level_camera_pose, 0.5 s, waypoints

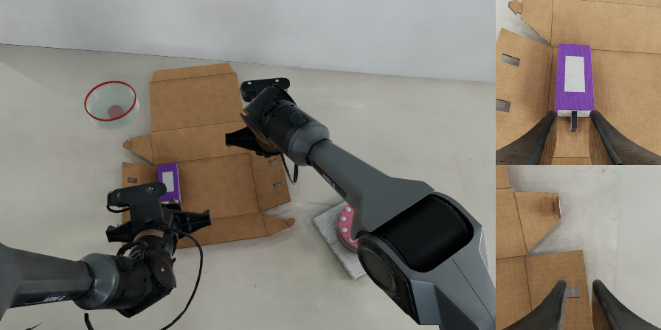R 52 634 424, 11 92 38, 99 -11 -1, 16. L -146 647 302, -7 64 77, 99 -7 14, 22. Camera 713, 0 86 51, 100 0 0
R513659356511592538599489499016 L464662326493564577599493514022

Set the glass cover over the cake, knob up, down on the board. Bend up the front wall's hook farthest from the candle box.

R519658339487597520599513500032 L458655340514571568595471510022
